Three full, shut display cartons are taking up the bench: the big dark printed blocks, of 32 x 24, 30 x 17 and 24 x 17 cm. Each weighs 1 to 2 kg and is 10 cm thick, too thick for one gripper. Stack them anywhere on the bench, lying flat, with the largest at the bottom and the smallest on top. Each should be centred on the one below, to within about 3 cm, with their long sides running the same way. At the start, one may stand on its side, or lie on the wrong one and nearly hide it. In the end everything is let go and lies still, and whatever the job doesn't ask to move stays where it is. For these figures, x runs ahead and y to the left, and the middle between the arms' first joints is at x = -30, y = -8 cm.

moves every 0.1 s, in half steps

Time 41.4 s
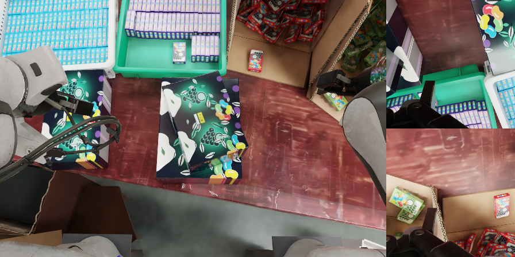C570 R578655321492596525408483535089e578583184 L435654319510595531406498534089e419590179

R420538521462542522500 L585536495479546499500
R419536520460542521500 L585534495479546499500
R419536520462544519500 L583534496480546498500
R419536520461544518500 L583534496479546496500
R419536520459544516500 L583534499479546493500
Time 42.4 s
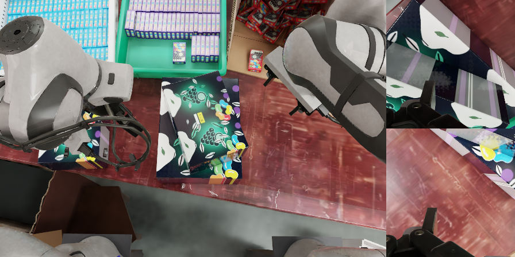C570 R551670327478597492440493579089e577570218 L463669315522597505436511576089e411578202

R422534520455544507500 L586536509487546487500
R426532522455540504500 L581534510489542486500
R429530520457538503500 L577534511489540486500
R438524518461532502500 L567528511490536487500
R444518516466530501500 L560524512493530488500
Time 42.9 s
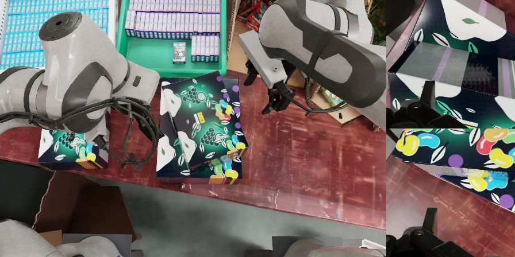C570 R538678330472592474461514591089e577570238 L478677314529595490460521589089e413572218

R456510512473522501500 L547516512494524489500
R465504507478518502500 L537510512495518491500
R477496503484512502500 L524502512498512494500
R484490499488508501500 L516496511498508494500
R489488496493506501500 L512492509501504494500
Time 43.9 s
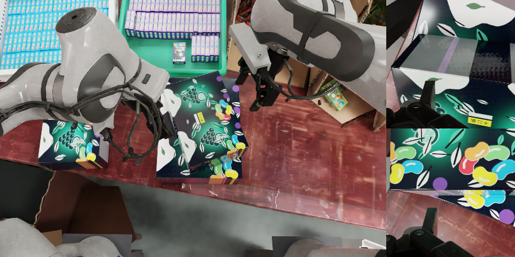C570 R532680332468589467470524592089e577572247 L483679316532594486470524592089e416571225

R499494496 L504498502
R502496496
R503498498
R503498498
R503498498
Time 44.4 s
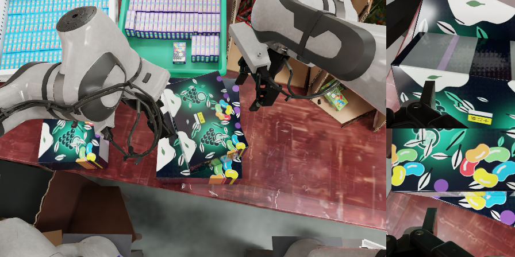C570 R532679332468589467470524592089e577572247 L483679316532594486470524593089e416571225

hold
hold
hold
R500502497
R500504497
R502504496
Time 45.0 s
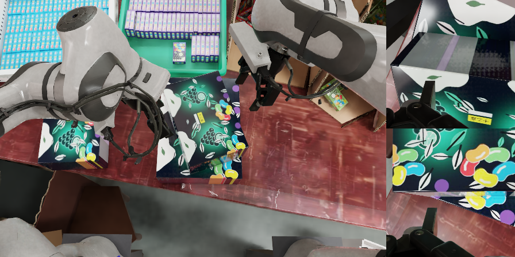C570 R532679332468589467470524592089e577571247 L483679316532594486470524593089e416571225

R500520497 L499516498
R500534500 L499532498
R498558504 L500556500
R495576509 L500578500500498500500
R491596515503498500500 L500596500
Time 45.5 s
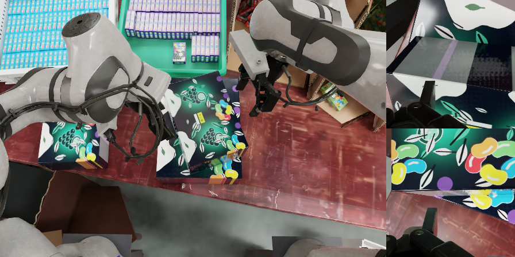C570 R533685330469589466472525592089e577572248 L484685316532593485470525592089e418570229

R489610516 L500606500
R491588517502494503500 L498580501
R489584519502494503500 L498574501
R490580520504494502500 L497570502
R490576520505494504500 L498568501
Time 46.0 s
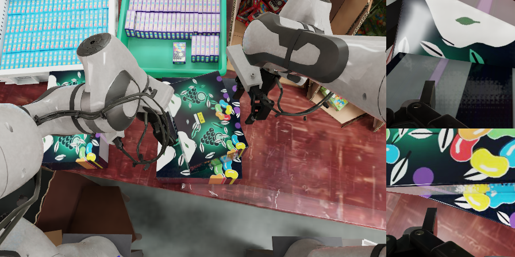C570 R532698330468588465472526592089e577574256 L484699316532593484470526592089e425570237

R488572517504494502500 L496566498503498500500
R480554513504494502500 L504548502
R472538509504494502500 L514530505
R465524507506494501500 L520514510
R462516507507496502500 L525506513
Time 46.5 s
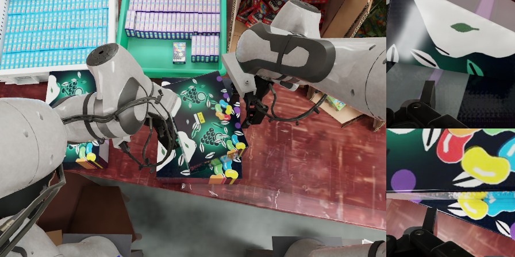C570 R530705329468588464470526592089e577576260 L486706316532593484470526592089e430570242

R462514507506496501500 L526502518
R465514504 L526504518
R457514500 L537502522
R444514496 L552502528
R438514495 L553502529
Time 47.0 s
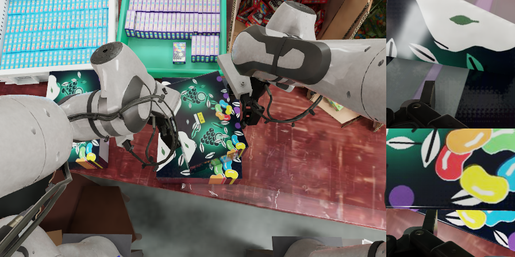C570 R528705329469588465470526592089e576576260 L487706317532593484470526592089e431570243

R434512493 L553500529
R434494493 L551476529
R435476492 L551452529506498501500
R437450494504500502500 L552424528506498501500
R437426491 L551396526506500501500
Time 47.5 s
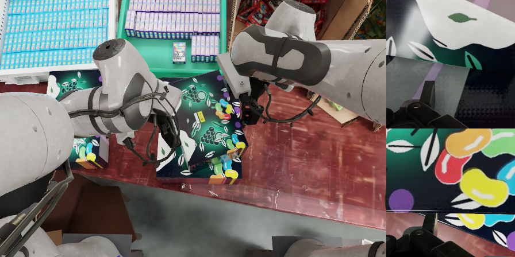C570 R527704330469589466471525592089e576575259 L487705318530594483470527592089e431570243

R452402481502502503500 L569370520506504498500
R452412477 L569378514506502495500
R465400469498504504500 L585366508508504494500
R484414459498506504500 L606378499508506494500
R476436460499504506500 L598398499508504494500
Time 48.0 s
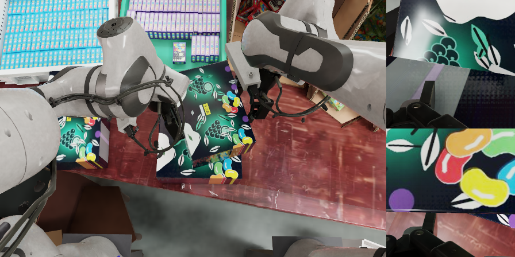C570 R531693329469590468475524594089e577572250 L491694319528594481474527593089e428570240

R488444456499508506500 L615410494508506494500
R480454458498506507500 L609424494508506494500
R494462454497508510500 L624432490508508494500
R506464452497510510500 L635440488508510494500
R502468458499510511500 L634446490508510494500
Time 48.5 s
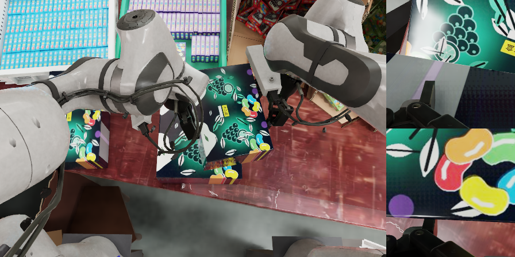C570 R542689324469590470482525595089e577570240 L501688317528594480480526594089e429570239

R509468460501512512500 L641454486505510494500
R515468461501512512500 L646460485504512495500
R509468465501510512500 L640462485502510493500
R513470465503512513500 L646468483502512493500
R517474466504512512500 L650472482501512492500
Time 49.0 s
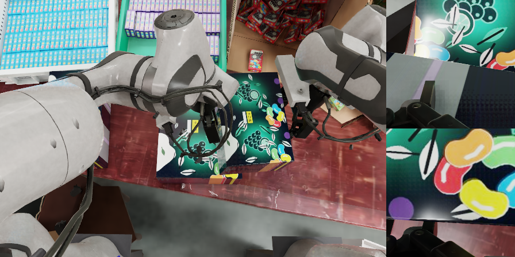C570 R556689317466590473491526596089e578570231 L514687315524595478489525596089e435570243

R509474470503512510500 L643474482501510492500
R513480472503512510500 L648480481501512492500
R516486472505512509500 L652486480501514492500
R510488477505510509500 L645486481501512489500
R516498478505512509500 L650494482501514489500
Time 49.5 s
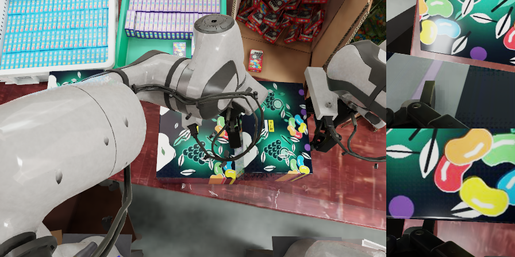C570 R570692309462589476502526596089e578570225 L529690312521595475499525597089e445573248

R518506481505514506500 L653502482501514489500
R512508486505512506500 L647500484501514489500
R515516486506512505500 L650508482500514487500
R517522486506512505500 L655512481502514486500
R513520490506510505500 L649510480502512486500
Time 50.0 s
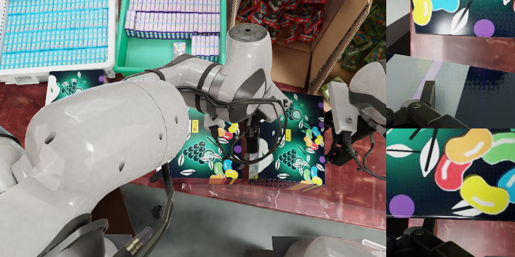C570 R582699303459589481513526596089e579570223 L541697310517595473510526596089e456577254

R515524491506510505500 L655514478502512486500
R521528491505512506500 L658518476502512486500
R503516500505506506500 L641504479502508486500
R498514504503504508500 L634498480501506484500
R501522504502504506500 L640502477502506483500
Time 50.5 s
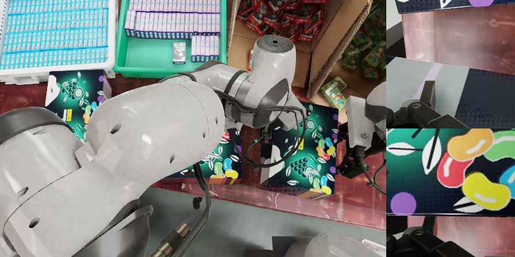C570 R592705299458590487522524595089e580570224 L551706308513595471519527595089e465583259

R512532499502506506500 L651506476502508483500
R501526502502504506500 L640498475502506483500
R498524501502502506500 L639496473501504484500
R503532500501504507500 L640502472501504484500
R512542499499504506500 L649512470502506483500
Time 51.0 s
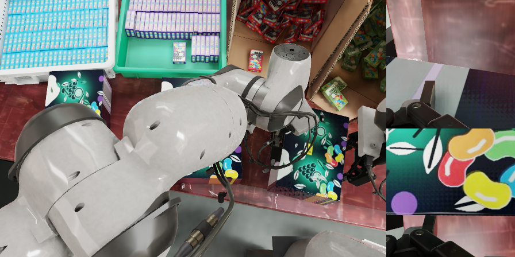C570 R599711296457590490528523593089e583569228 L559712308512595470524527593089e472588262

R507542499499504506500 L645510468502506483500
R504552499499504506500 L644524467501506484500
R500562503499504506500 L639534467501506484500
R486546508501502507500 L625518471501504484500
R475548514499498508500 L613522473501500484500
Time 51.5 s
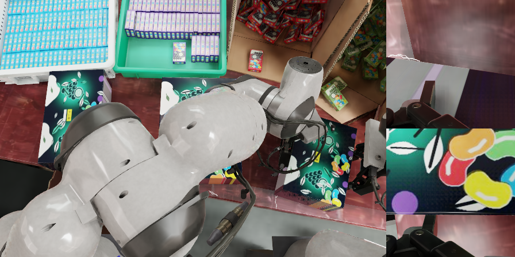C570 R608722291458590493534523591089e589570237 L568724306510594468531528591089e481598266

R466548519499496508500 L606524473503498485500
R462546522500494510500 L600524475503496485500
R458546525500494510500 L596524476502494483500
R467532523499494508500 L578508483502494483500
R477518523497494510500 L560506489502494483500
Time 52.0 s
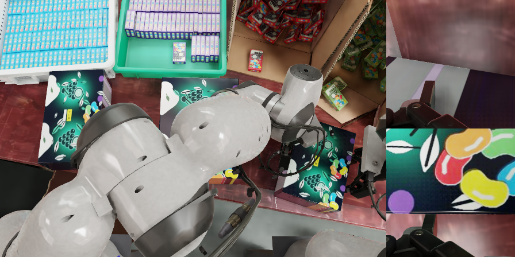C570 R609729291457590495535522591089e594572245 L570730305509594468532528591089e484602268

R496514518498492507500 L536504497502494483500
R517514515498492507500 L513504507503494485500
R535514509496492505500 L494504512503494485500
R552512502498492504500 L475500517503494488500
R551500501498492504500 L476484511503496490500
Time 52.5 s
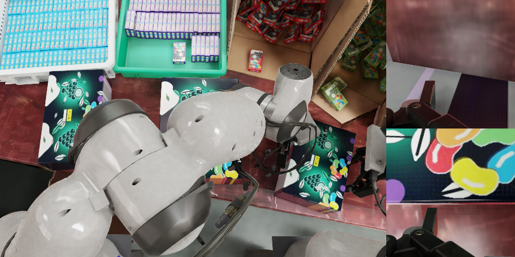C570 R612729291455589495535523591089e595572247 L569732308514594468532526591089e482601269

R543486497498492501500 L475468504
R533462497498492501500 L480440498
R527440499500492500500 L484418492
R524408502499494498500 L480394490
R524384502 L473376488
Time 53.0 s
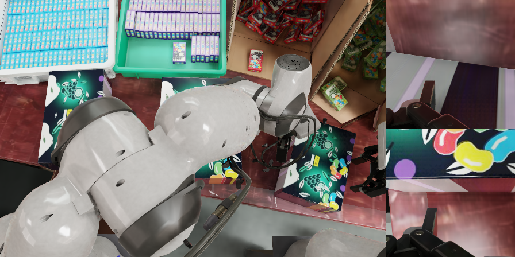C570 R615722291453588492532525592089e594572243 L569723310518594469533524591089e478597268

R523378500 L469376489
R523384497 L464384490
R519418495 L464422490501496507500
R518452494 L465458491502496509500
R515478493 L470486491502496509500
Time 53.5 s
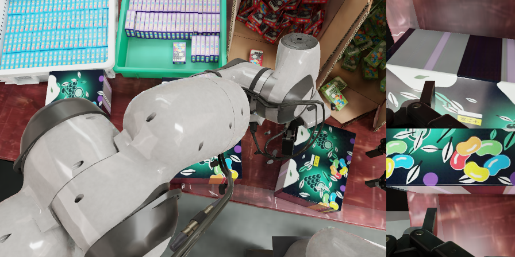C570 R616706291453588494532523592089e587570228 L568706309519593468534524591089e472590264

R514494492 L471498492502496509500
R514500492 L475500494501496507500
R514500492 L476498496502496506500
R512500496 L482494496501496504500
R507498499 L486492495
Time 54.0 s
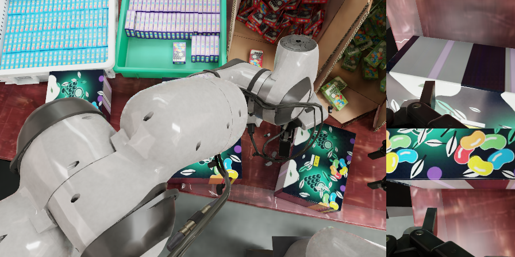C570 R617706290454589493532524592089e586570227 L566707309517593469532525591089e471589264

R505498504 L493492498
R502498506 L496496498
R502498506
R501500504
L504504502
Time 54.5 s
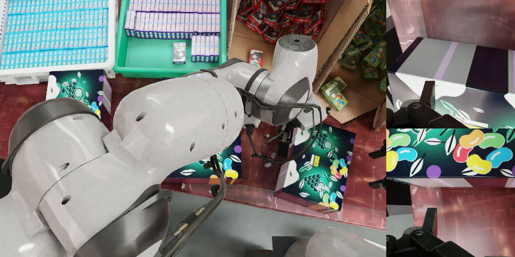C570 R618706290455589492532524592089e587570227 L564706308517594469531525592089e470588264

L505502504
L505502504
L505502504
L505502504
L505502504
L505502504
L505502504
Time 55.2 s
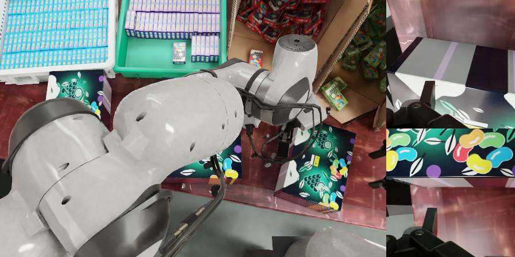C570 R618706290454589492531524592089e587570228 L564706308517594469531525592089e470588264

L504502502
L504502502
L504502502
R488492504 L492496503
R475484507500498500500 L479488506500498500500
R447482513500496500500 L452486510
R425482521 L425484511500496500500
R394482527504496499500 L391484509500496500500
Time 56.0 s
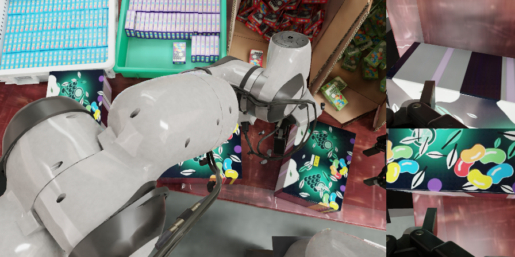C570 R613705292454588489529526592089e586570227 L560705311517594469529525592089e468586264

R370486528504496499500 L365484509502496499500
R352490529506496498500 L344484508502496499500
R345492529506496498500 L334484505502496499500
R344496530508498497500 L330484503500494497500
R348500532509498495500 L332484502502494496500
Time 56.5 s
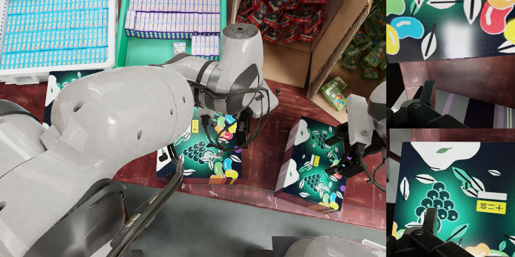C570 R589703298454587486523528593089e582570223 L537705316517594470524525594089e458580261

R352502531508498494500 L333486501502494496500
R354502530506498495500 L336486498501494494500
R355504532506498495500 L338486497501494494500
R356504533508498497500 L339488499501496494500
R359506537508498497500 L342488499502496496500
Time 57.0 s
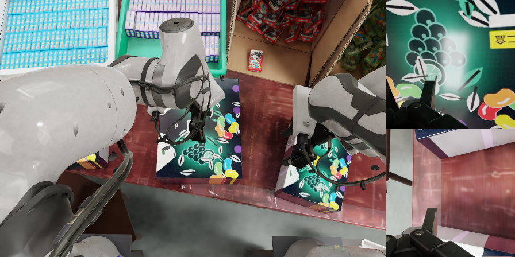C570 R557702305456588484518526595089e579570223 L506705320519594471518525595089e445574255

R360506541 L342488499502496496500
R359508547503498498500 L342488499502496496500
R357510548 L344488498502496496500
R354512550502498499500 L344488498
R353514551501498502500 L345486496500498497500
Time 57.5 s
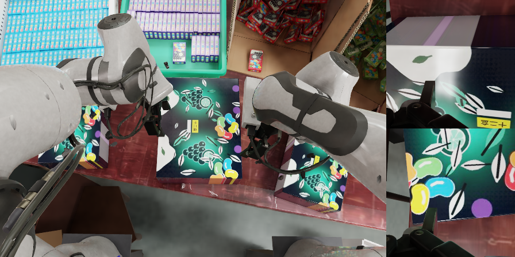C570 R530701310458589484514524596089e576570230 L477705325520594474513524596089e436572250

R351514553501498502500 L347486495498498497500
R349514554501498502500 L350486493498498497500
R349514554501498502500 L351486494496498495500
R347514554501498502500 L353488493498498494500
R349514554501498502500 L354488495498498494500
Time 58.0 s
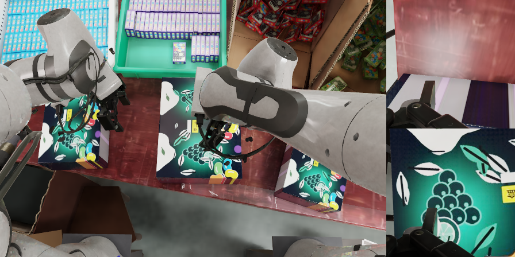C570 R502701317458589482509524597089e571572245 L448705329521595476508523597089e429571249

R349516554500496500500 L355488496496498495500
R348516555 L358486499496498495500
R346516556501496502500 L358486504496498495500
R343514556 L358488509496498495500
R343514556500496503500 L355494512495498496500
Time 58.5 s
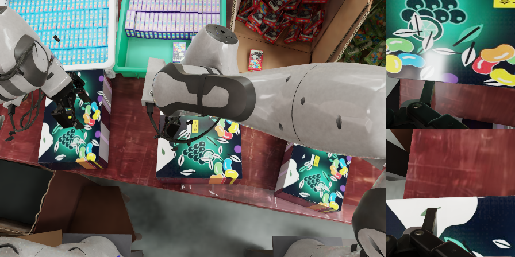C570 R475702324460589480504524597089e564578261 L420703331524595478503522597089e425572250

R341514556 L354498515495498496500
R341512556500496503500 L354500515495498496500
R349512554 L361500514495500496500
R358512549500496503500 L370498515495500496500
R382510544 L391498514495502496500
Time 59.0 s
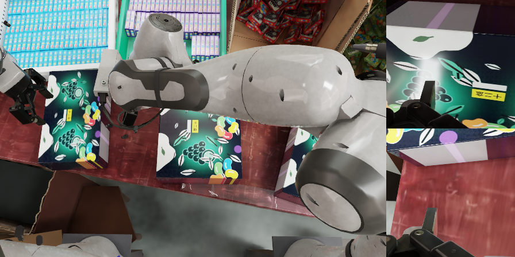C570 R448703331460589480501523597089e553589274 L394703334524595479498522598089e422574258

R398508539496496501500 L409498513495502496500
R422506533 L435498510495502494500
R438504528 L451498508495502494500
R462504522 L472496507497502492500
R478502514 L488496504498502491500
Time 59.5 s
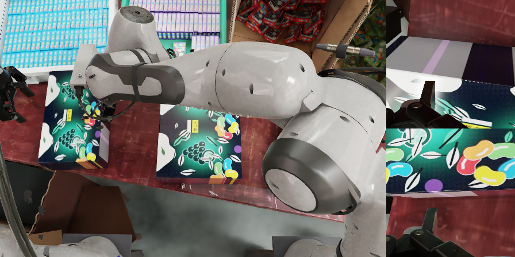C570 R436703335460589478499524597089e546598279 L382704335523595477497524597089e420577264

R490502510 L501494502498502491500
R498500507 L504494499498502491500
R501498504 L506492498500502490500
L506492498501502492500
L504494499499502493500
